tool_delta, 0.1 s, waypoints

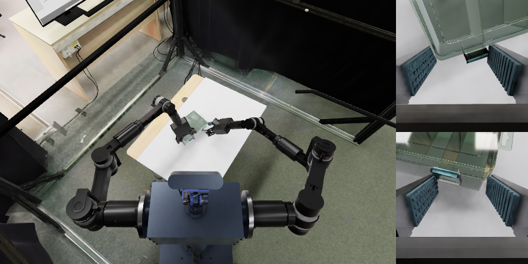R 56 1314 787, -61 71 36, 51 0 86, 55. L -53 1299 687, 23 97 1, 85 -21 48, 60. Camera 1366, 0 87 50, 100 0 0

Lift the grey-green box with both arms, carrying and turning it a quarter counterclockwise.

R500500500499499499493 L500500500499500501494
